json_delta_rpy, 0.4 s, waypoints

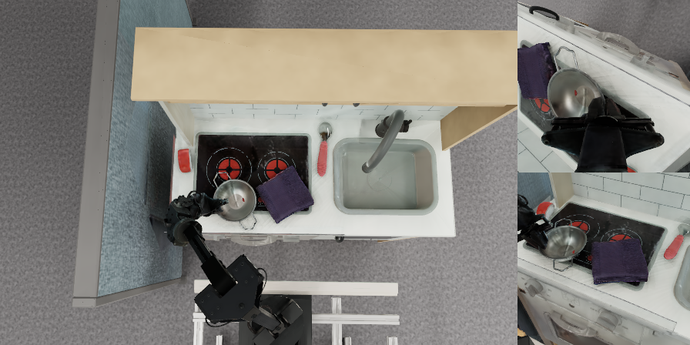R 235 145 92, 19 -42 -89, -36 81 -46, 6. Camera 127 38 1120, 19 1 -98, 4 -100 -1

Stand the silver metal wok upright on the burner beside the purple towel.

{"arm": {"position": {"x": 38.4, "y": 13.8, "z": 15.8}, "rotation": {"roll": 0.8, "pitch": -0.2, "yaw": -0.6}, "grip": 0.00}}
